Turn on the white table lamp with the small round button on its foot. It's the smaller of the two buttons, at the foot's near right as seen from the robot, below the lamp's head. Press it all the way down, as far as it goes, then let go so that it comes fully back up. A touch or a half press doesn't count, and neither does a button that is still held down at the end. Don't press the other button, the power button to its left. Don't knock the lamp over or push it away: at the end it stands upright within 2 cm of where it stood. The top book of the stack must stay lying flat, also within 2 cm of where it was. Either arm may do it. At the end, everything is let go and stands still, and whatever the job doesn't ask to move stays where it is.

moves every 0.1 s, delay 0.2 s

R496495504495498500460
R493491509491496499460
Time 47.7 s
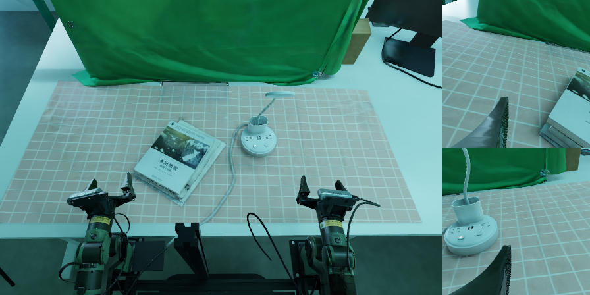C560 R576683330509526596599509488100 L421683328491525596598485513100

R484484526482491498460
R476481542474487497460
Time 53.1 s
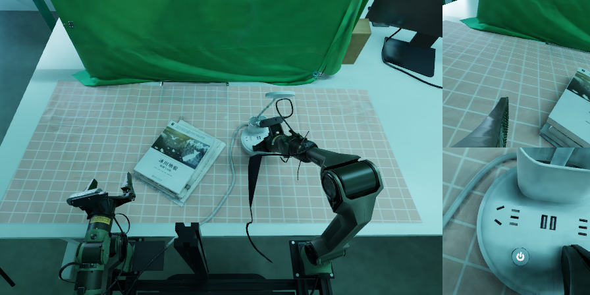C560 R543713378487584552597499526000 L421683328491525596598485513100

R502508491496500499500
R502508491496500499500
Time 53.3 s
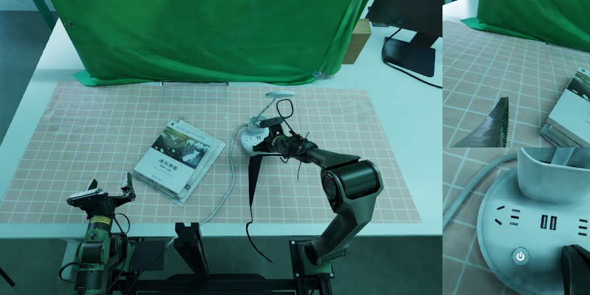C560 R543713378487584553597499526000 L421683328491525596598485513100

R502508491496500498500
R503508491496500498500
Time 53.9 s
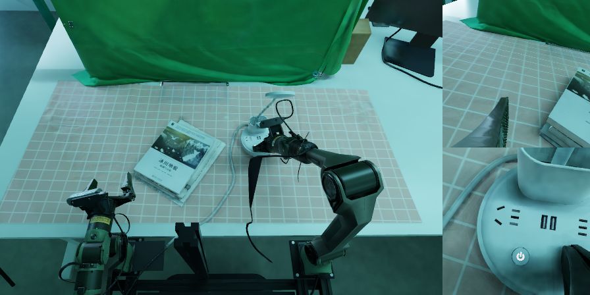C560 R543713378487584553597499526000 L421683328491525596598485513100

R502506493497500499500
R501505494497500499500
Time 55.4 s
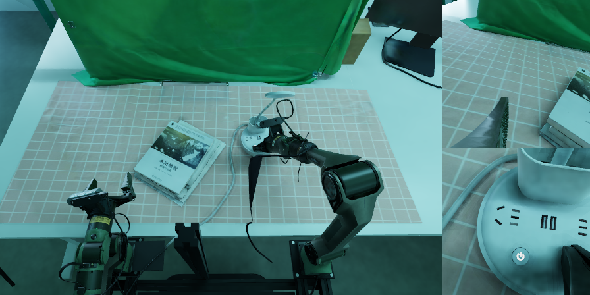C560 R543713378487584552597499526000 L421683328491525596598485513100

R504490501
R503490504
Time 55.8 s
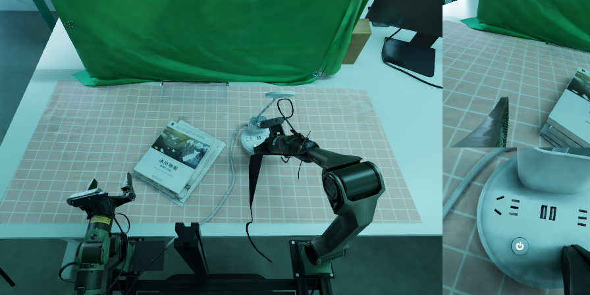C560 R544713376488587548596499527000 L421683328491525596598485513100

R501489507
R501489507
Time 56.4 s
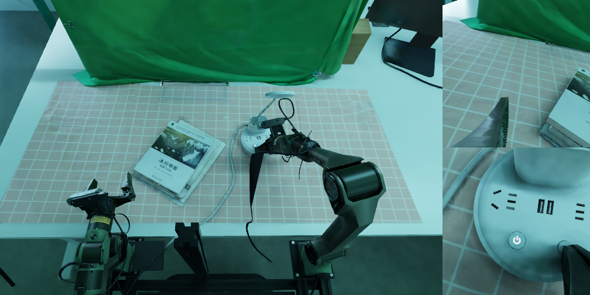C560 R545713375488588546597499526000 L421683328491525596598485513100

R498492507504500501500
R498494506503500500500
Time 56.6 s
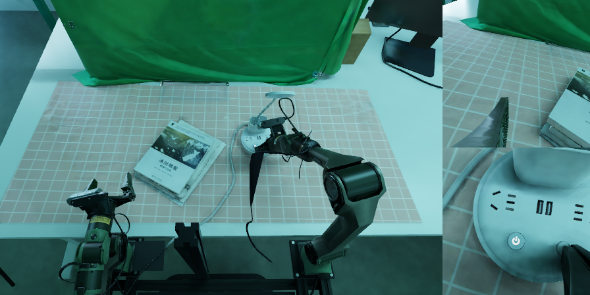C560 R545713375488588547597499526000 L421683328491525596598485513100

R498496504
R498497503
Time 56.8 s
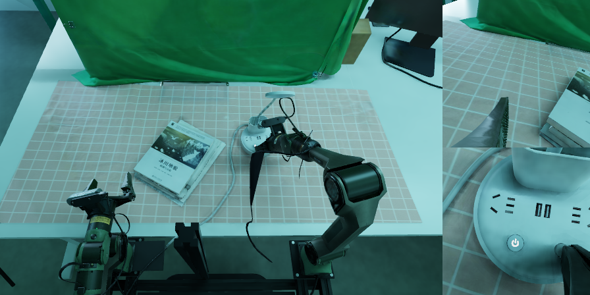C560 R545712376488587548596499526000 L421683328491525596598485513100

R498499501
hold
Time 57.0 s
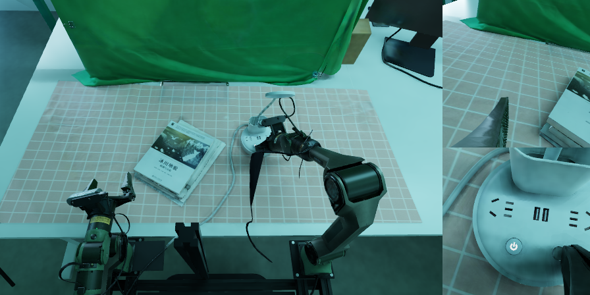C560 R545712377489587548597498526000 L421683328491525596598485513100

hold
hold
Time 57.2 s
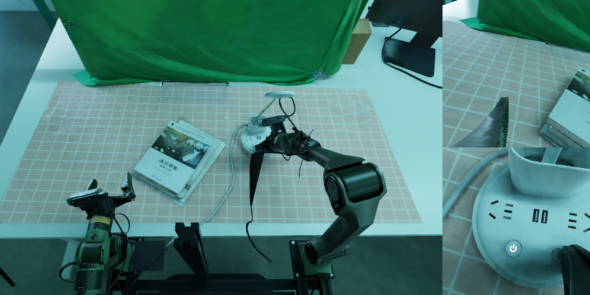C560 R545711377489586549597498526000 L421683328491525596598485513100

hold
R499503499
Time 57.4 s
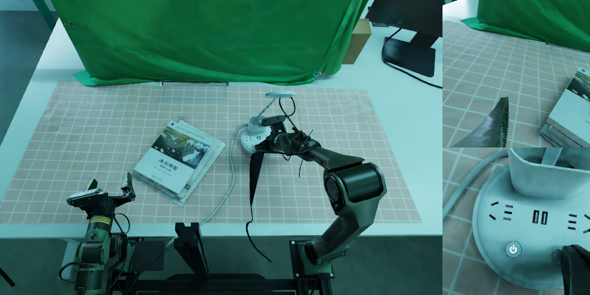C560 R545711377489586549597498526000 L421683328491525596598485513100

R498505499
R499507498
R500510496
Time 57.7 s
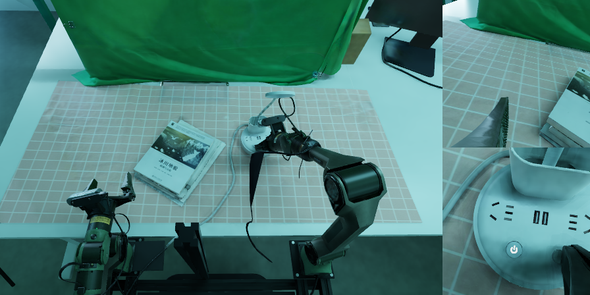C560 R545711377488586550597498526000 L421683328491525596598485513100

R502514494
R502517493
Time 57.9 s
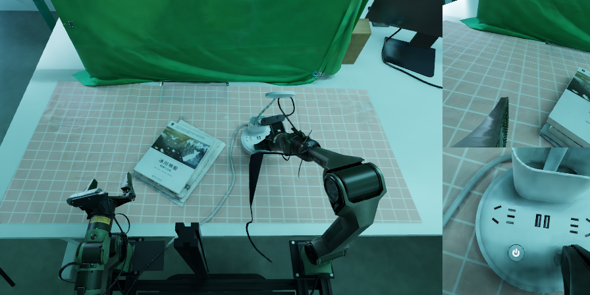C560 R544711378488585551597498526000 L421683328491525596598485513100

R502516493
R502513494
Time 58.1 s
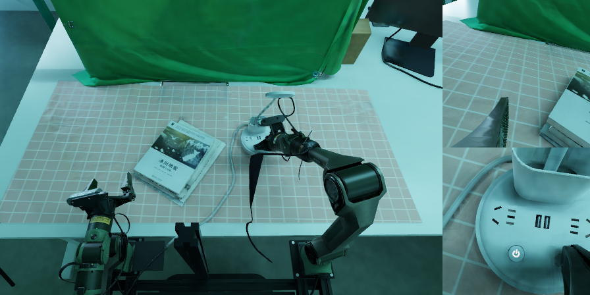C560 R544712378488585551597498526000 L421683328491525596598485513100

R502511494
R502510494
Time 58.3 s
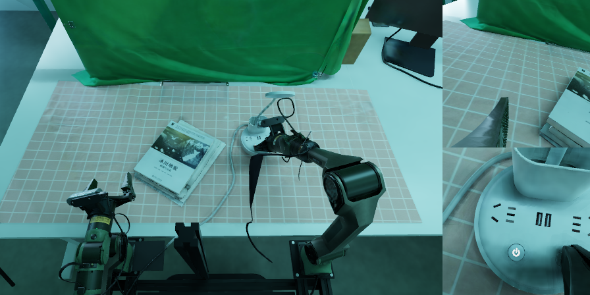C560 R544712377488585551597498526000 L421683328491525596598485513100

R502510494
R502510494497500500500
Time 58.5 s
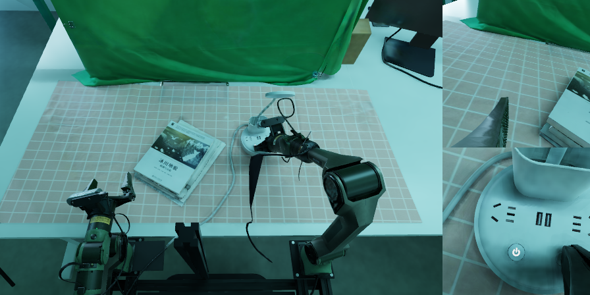C560 R544712377488585551597498526000 L421683328491525596598485513100

R501509495
R501507496
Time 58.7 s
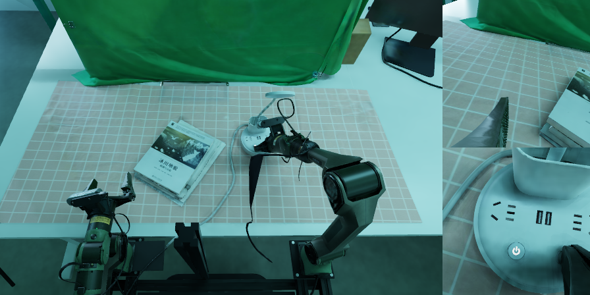C560 R545713377488585551597498526000 L421683328491525596598485513100

R501506496
R501506496
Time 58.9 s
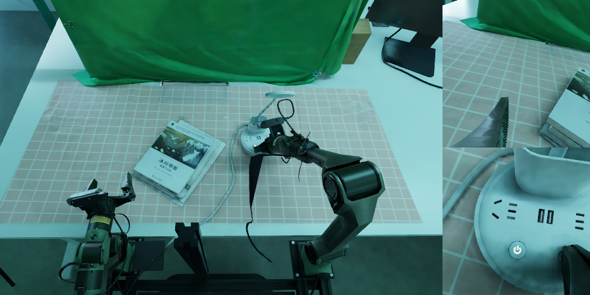C560 R544713377487585551597499526000 L421683328491525596598485513100

R501505496
R501505496
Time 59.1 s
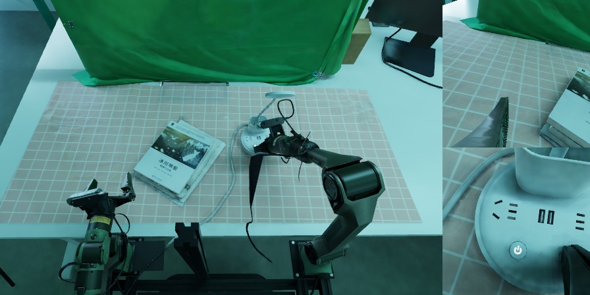C560 R544713377487585551596499526000 L421683328491525596598485513100

R501505497
R501505497
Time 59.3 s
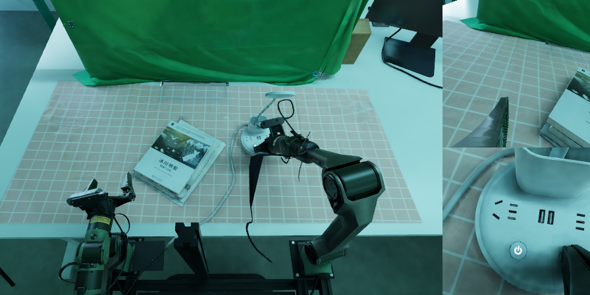C560 R544713377487585551597499526000 L421683328491525596598485513100

R501504497
R501504497
R501504497
R501504497
R501504497
R501504497
R501504497
R501504497
R501504497
R501504497
R502506495
R502508493
R503510491
R504511489
R503510491
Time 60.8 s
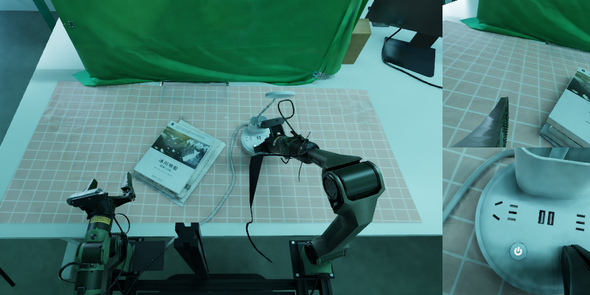C560 R544713377487584552597499526000 L421683328491525596598485513100

R503510491497499498500
R503509491496499498500
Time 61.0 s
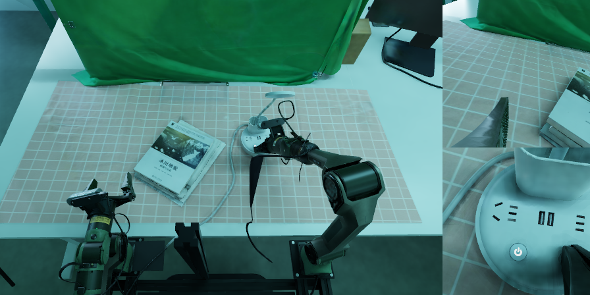C560 R544713377486583554597499526000 L421683328491525596598485513100

R503509491496500499500
R503509491496500499500
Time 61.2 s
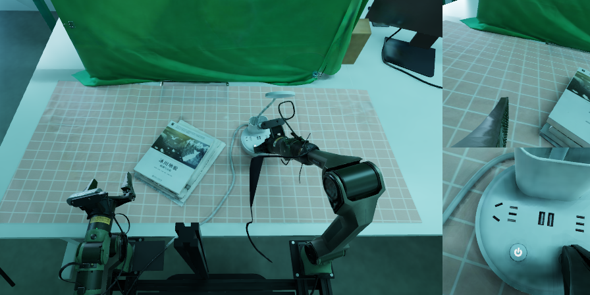C560 R544713377486583554597499526000 L421683328491525596598485513100

R503509491496500498500
R503509491496500498500
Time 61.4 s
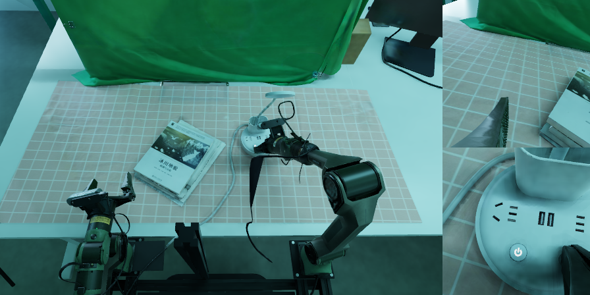C560 R544713377486583554597499526000 L421683328491525596598485513100

R503509491496500499500
R503509491496500499500
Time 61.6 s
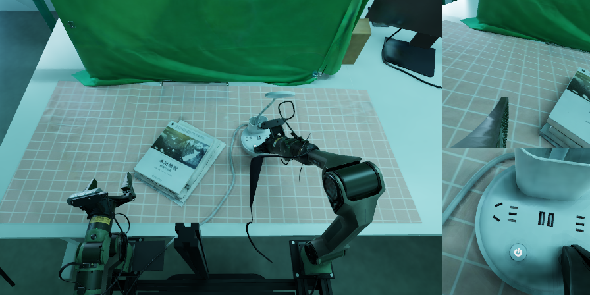C560 R544713377487583554597499526000 L421683328491525596598485513100

R503509491496499499500
R503509491496500498500
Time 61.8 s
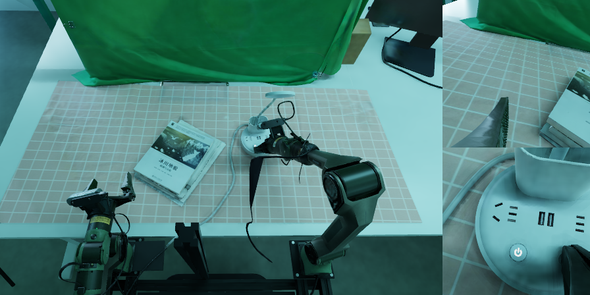C560 R544713377486583554597499526000 L421683328491525596598485513100

R503509491496499498500
R503509491496500499500
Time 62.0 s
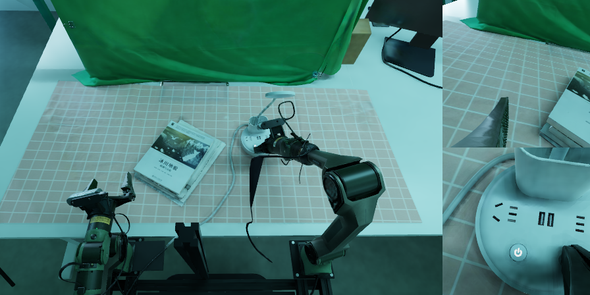C560 R544713377486583554597499526000 L421683328491525596598485513100

R503509491496500498500
R503509491496500499500
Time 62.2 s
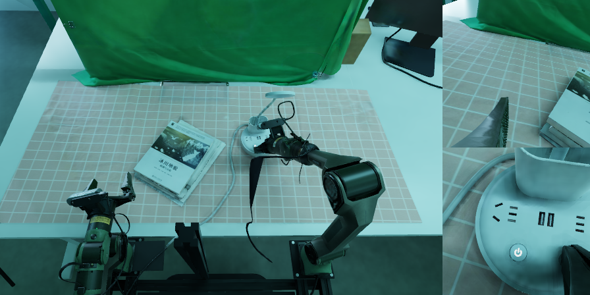C560 R544713377486583554597499526000 L421683328491525596598485513100

R503509491495500499500
R503509491496499498500
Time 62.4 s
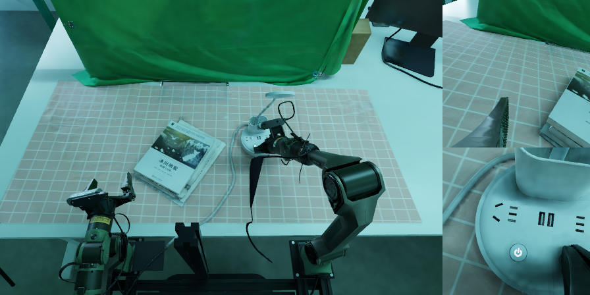C560 R544713377487583554597499526000 L421683328491525596598485513100

R503509491496500498500
R504510490495500498500
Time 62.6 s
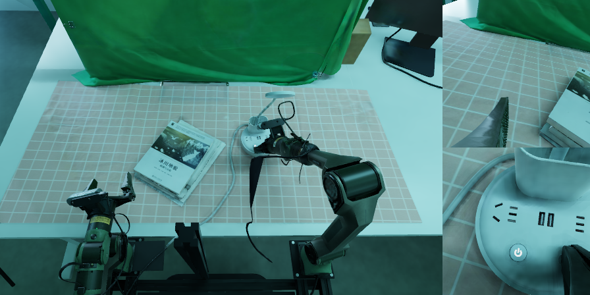C560 R544713377486583554597499526000 L421683328491525596598485513100

R503509491495500499500
R503509491495500499500
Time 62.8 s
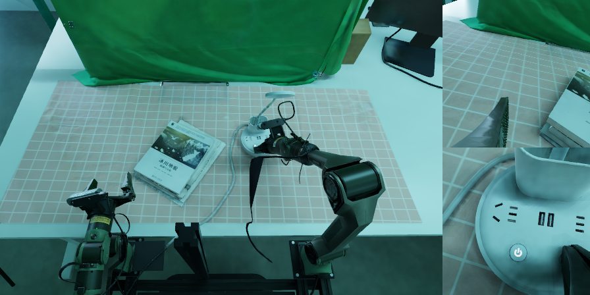C560 R544713377487583554597499526000 L421683328491525596598485513100

R504510490495499498500
R504510490495500498500
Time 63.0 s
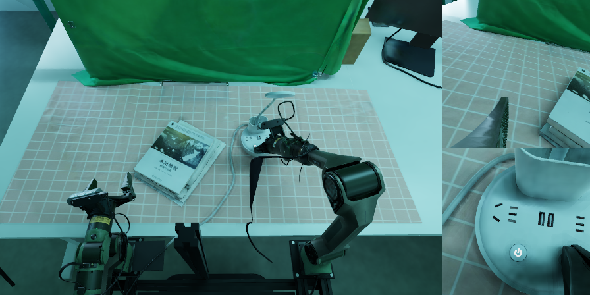C560 R544713377486583554597499526000 L421683328491525596598485513100

R504510490495500498500
R502505494495500498500
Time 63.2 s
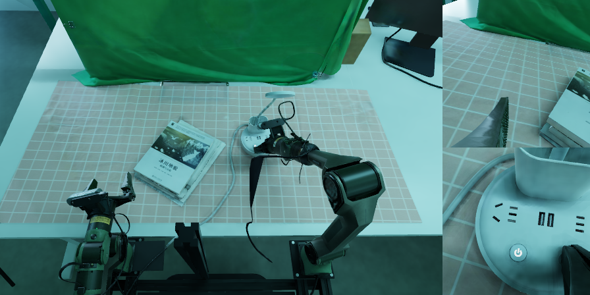C560 R544713377486583554597499526000 L421683328491525596598485513100

R501500499495500498500
R501497500495500498500
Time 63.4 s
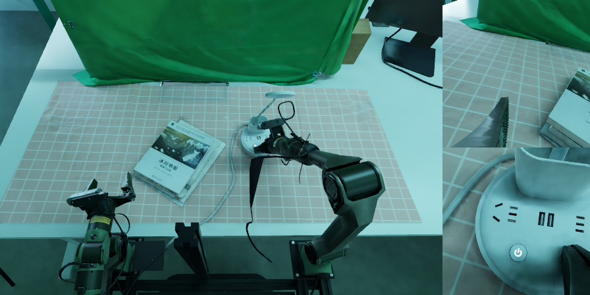C560 R544713377486583554597499526000 L421683328491525596598485513100

R500493502496500499500
R500494502
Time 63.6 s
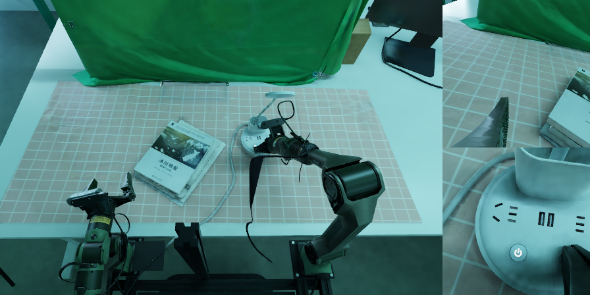C560 R544713377487584552597499526000 L421683328491525596598485513100

R500494502
R501494502
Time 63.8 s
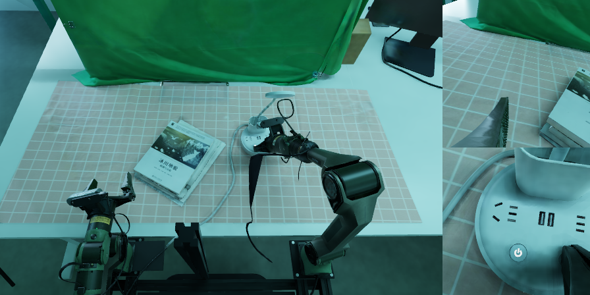C560 R544713377488585551597499526000 L421683328491525596598485513100

R501494502
R501494502
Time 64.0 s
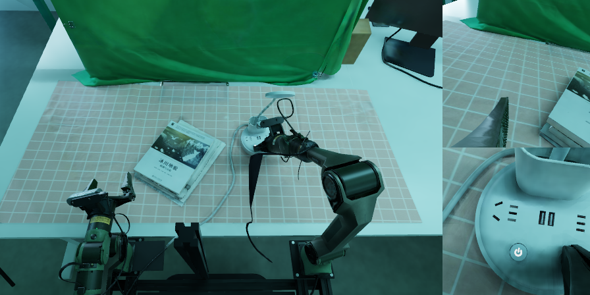C560 R544713377488586550597499526000 L421683328491525596598485513100

R501494502
R501495502
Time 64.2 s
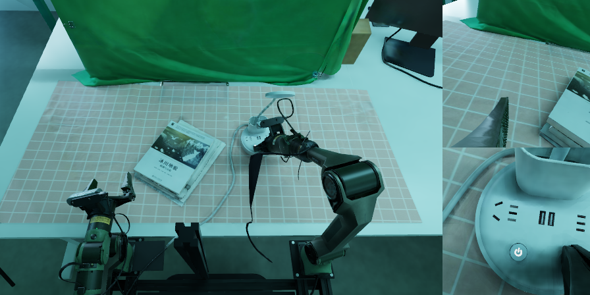C560 R544713377488586550597499526000 L421683328491525596598485513100

R500495503
R500495503
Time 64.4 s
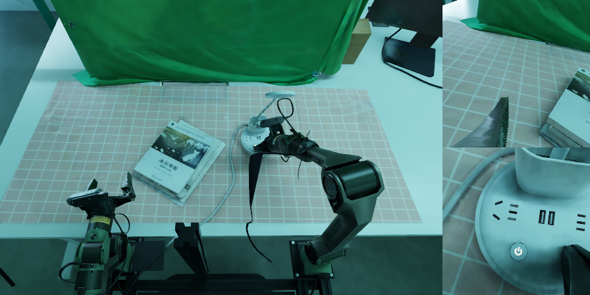C560 R544713377488586549596499526000 L421683328491525596598485513100

R500495503
R500495503
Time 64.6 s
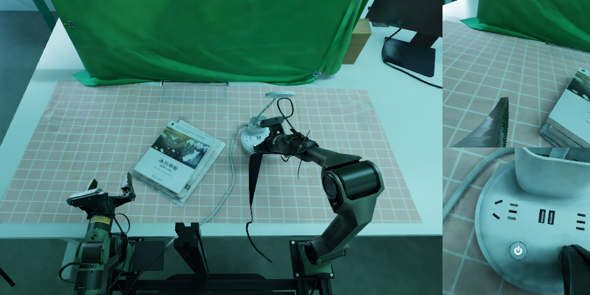C560 R544713377488586549596499526000 L421683328491525596598485513100

R500496503
R500496502
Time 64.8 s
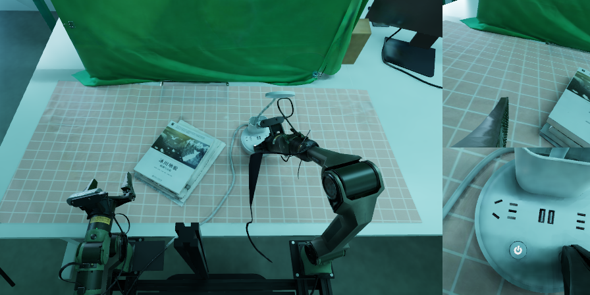C560 R544713377488587549597499526000 L421683328491525596598485513100

R500496502
R499497502
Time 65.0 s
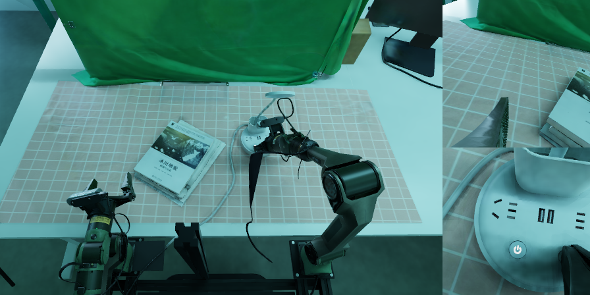C560 R544713377488587549597499526000 L421683328491525596598485513100

R499497502
R499497502
R499497502
R499497502
R499498502
R499499502
R499499502
